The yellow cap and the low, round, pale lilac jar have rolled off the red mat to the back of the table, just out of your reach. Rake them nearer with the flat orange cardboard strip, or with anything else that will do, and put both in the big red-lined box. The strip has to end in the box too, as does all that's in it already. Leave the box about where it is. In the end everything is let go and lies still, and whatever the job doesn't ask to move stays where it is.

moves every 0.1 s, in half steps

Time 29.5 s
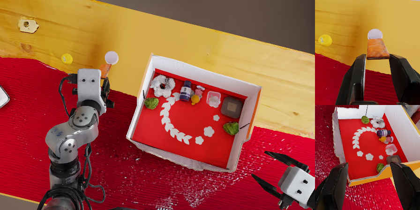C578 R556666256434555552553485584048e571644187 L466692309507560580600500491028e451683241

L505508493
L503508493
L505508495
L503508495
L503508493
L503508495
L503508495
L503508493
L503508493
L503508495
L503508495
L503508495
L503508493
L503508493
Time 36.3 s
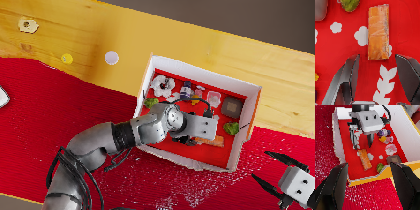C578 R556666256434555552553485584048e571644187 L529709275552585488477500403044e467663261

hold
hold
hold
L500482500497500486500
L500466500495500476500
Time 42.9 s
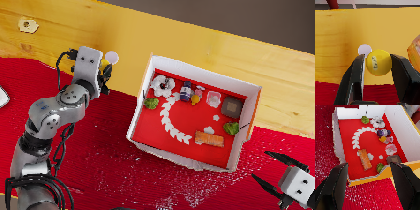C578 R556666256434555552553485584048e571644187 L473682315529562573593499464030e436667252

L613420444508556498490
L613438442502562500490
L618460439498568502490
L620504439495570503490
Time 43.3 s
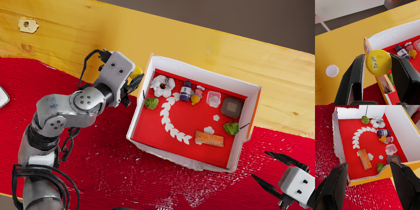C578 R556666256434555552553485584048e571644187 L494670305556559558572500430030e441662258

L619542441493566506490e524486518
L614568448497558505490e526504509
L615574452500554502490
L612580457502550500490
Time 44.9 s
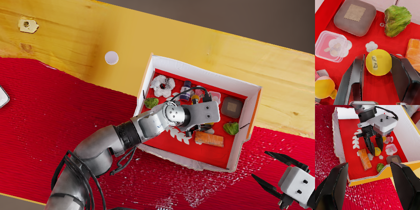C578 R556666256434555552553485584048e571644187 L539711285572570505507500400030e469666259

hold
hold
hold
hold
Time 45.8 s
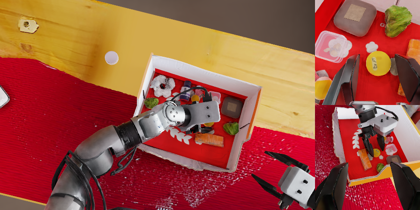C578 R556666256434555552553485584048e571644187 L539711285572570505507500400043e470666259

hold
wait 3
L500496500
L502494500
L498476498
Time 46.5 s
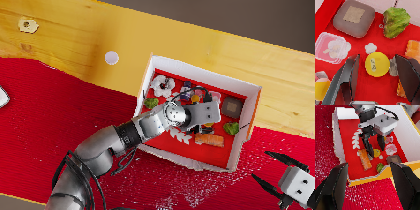C578 R556666256434555552553485584048e571644187 L540711285572569505507500400044e470666259

L492458502
L480430504500494498500
L469414506498490498500
L439408523498472500500
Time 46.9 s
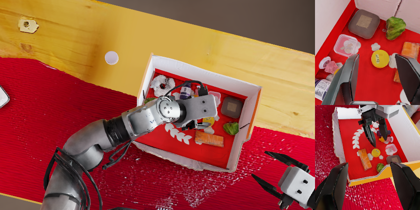C578 R556666256434555552553485584048e571644187 L534699288571570510513501401044e463663262

L419410533496456501500
L399414543496446503505
L393418544495444503505
L388420549496442503505e485502499
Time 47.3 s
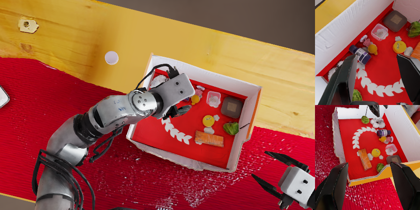C578 R556666256434555552553485584048e571644187 L517684296563571532545501411048e455660263

L384424552496442501500e480488504
L375438558496442503505
L373450559494444501500
L380476561494448499508
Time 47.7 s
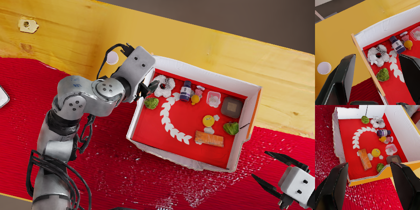C578 R556666256434555552553485584048e571644187 L495674307546572552574501433054e450658263

L381500565496452499506
L394546569498450500507e449502482
L405580573500444502505e463520477
L432606565500446500505
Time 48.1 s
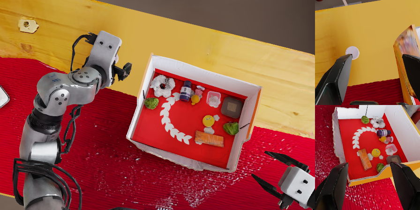C578 R556666256434555552553485584048e571644187 L477683319528574562591500459062e443659260

L449614559502450500500
L459602549502456502500
L460588543503462504500
L467562529503472504500
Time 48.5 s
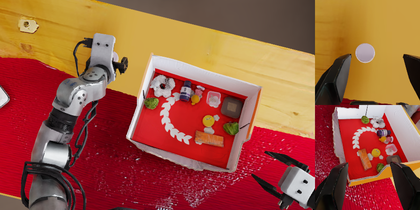C578 R556666256434555552553485584048e571644187 L472700326512573567599498483064e446665258

L471548520501480504500
L482526510501490504500
L489514504
L495500503
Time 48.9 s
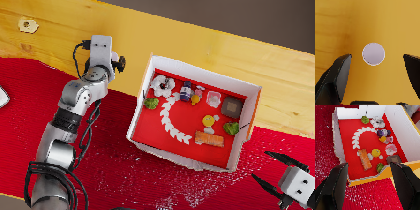C578 R556666256434555552553485584048e571644187 L470705328507573567599499490064e448666258

L496500501
hold
hold
hold
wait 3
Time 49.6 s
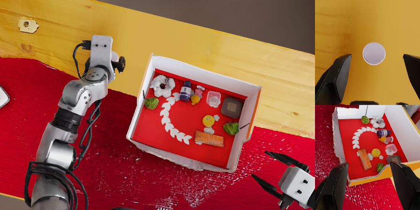C578 R556666256434555552553485584048e571644187 L470705328507574567599500490064e448666258

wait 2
L498516509
L499530516
L498540519500498500496
L501542514
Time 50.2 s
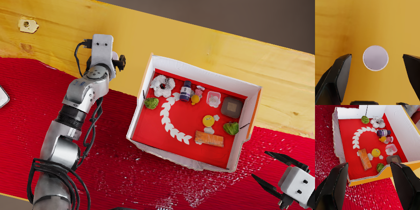C578 R556666256434555552553485584048e571644187 L470709331507573568600500490062e451665260

L498538513500500500490
L498534511500500502492
L499522506500500502460
L500512502500500502460
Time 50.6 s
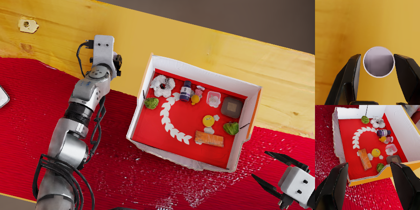C578 R556666256434555552553485584048e571644187 L469714333506573568600500491038e455664261

L502504500500502500460
L504502497500502500464
L504502497500502500464
L504502497500502500464
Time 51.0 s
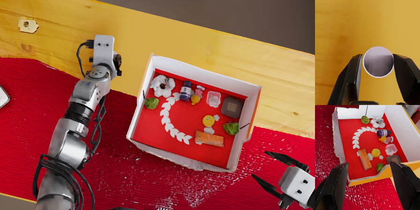C578 R556666256434555552553485584048e571644187 L469714333507573568600500490037e455664261

L502504498
L502504498
L502506498
L500506498
L500504498
L504502497
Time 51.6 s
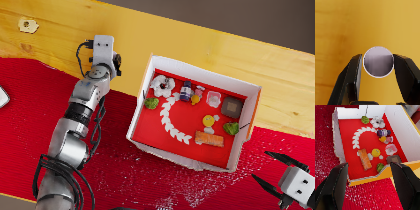C578 R556666256434555552553485584048e571644187 L469714333507573568600500490037e454665261

L504502497
L504504497
L504504497
L504504497
L502502498
L504504497
L504504497
L504504497
L504504497
L502504498
L502504498
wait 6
L500482492
L499464484
L512426471502508498490
L524396467507516494490
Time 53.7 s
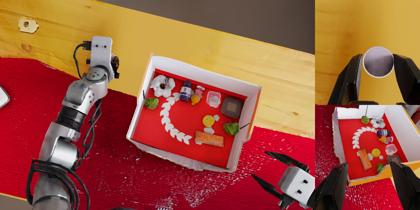C578 R556666256434555552553485584048e571644187 L468708329507573568599502488037e449666259

L539374451511530492490
L549364441513540491490
L556362433514546491490
L561366428513548493490
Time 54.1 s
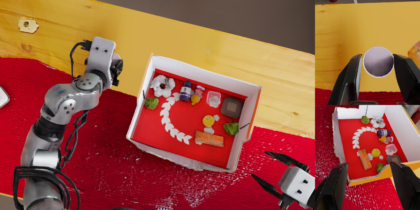C578 R556666256434555552553485584048e571644187 L476686319525568569594500466037e441664257

L578390423509552494490e503476514
L595406417505556497490
L612446418500554500490
L624474418496554503490
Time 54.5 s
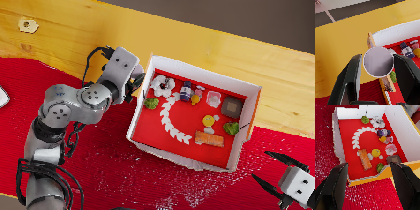C578 R556666256434555552553485584048e571644187 L494671306546566560578501438037e445660261

L627512421493554504490e543486520
L624530426493554506490e544492516
L606566438496552503490
L594590448502552498490
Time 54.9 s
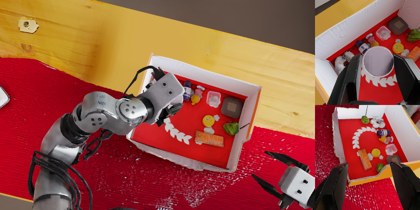C578 R556666256434555552553485584048e571644187 L515680292563569536552498414037e453661262

L563604469505544497490
L552604477509540494490
L540598488506530501490
L530592498504518507490
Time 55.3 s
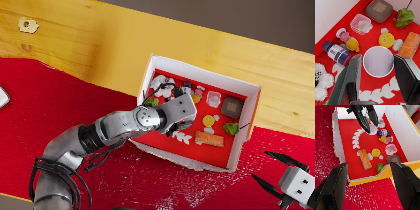C578 R556666256434555552553485584048e571644187 L524699286569569522531499405037e453667259

L519572504500508510490
L512554510500502510490
L505536513501498506490
L504524511
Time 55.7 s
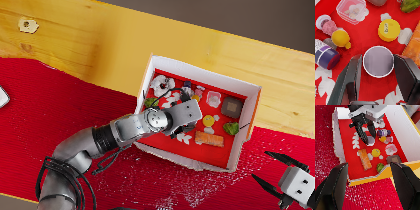C578 R556666256434555552553485584048e571644187 L526710286565573519528500404037e458668259

L502510510
L503502505
L503496505
L503494505
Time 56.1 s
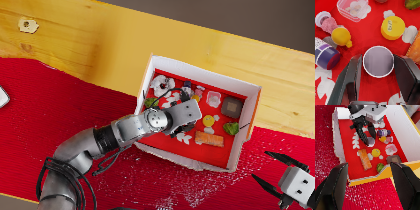C578 R556666256434555552553485584048e571644187 L526711287565573520529500404037e458669258

L503494504
L503494504
L503494504
L503494504
L503494504
L503494504
L503494504
L502496502
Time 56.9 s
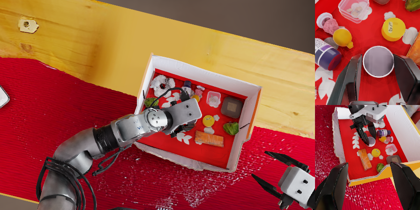C578 R556666256434555552553485584048e571644187 L526711287566573520529500404037e458669258

hold
hold
L500498502500500500516
L502498502500500500516
L500498502500500500513
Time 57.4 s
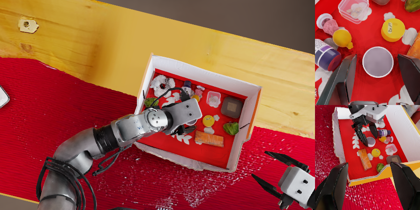C578 R556666256434555552553485584048e571644187 L526711287566573520529500404050e458669258

hold
hold
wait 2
L498496502
L498496502
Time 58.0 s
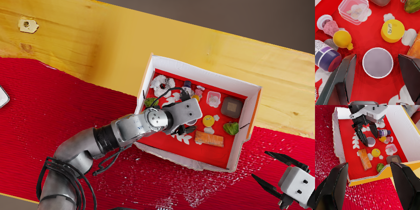C578 R556666256434555552553485584048e571644187 L526711287566573520529500404051e458668258

L496478501
L495460497
L490430492501502494500
L487412488500502490500
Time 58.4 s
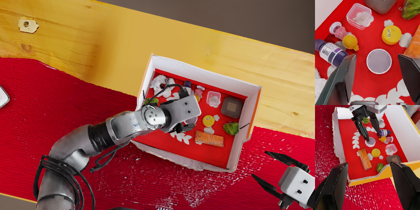C578 R556666256434555552553485584048e571644187 L525703288566572521530501404051e455666259

L485406489505502476500
L489408486507502464500
L491428487509502465500
L500442490508502470500
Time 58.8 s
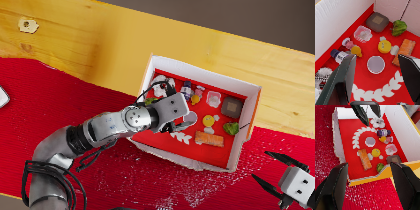C578 R556666256434555552553485584048e571644187 L522689287577559524530501404051e448666258

L503468493505502483500e489512488
L501484496500502492500e498510492
L500494498
hold
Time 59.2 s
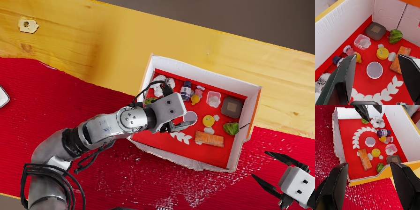C578 R556666256434555552553485584048e571644187 L522686287581554525529500404051e446667257

L499502496
L499504496
L499504496
L500504498
L501504496
L500504498
L500504498
L500504498
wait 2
L500504498
L500504498
hold
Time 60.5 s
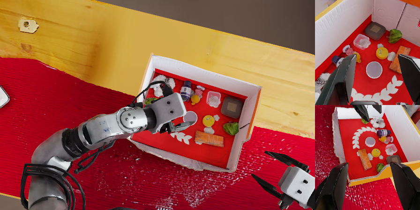C578 R556666256434555552553485584048e571644187 L522686286581554524529500404051e446667257

hold
hold
hold
hold
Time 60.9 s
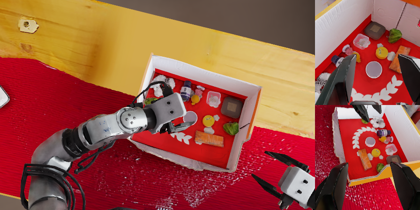C578 R556666256434555552553485584048e571644187 L522686286581554524529500404051e446667257

hold
hold
hold
hold
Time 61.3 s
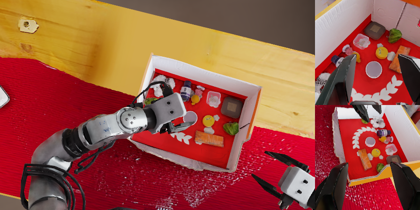C578 R556666256434555552553485584048e571644187 L522686286581554524529500404051e446667257

hold
hold
hold
hold
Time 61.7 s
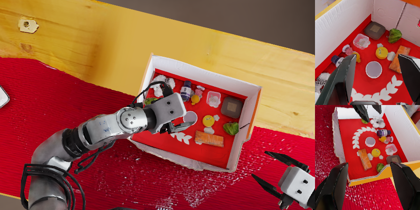C578 R556666256434555552553485584048e571644187 L522686286581554524529500404051e446667257

done
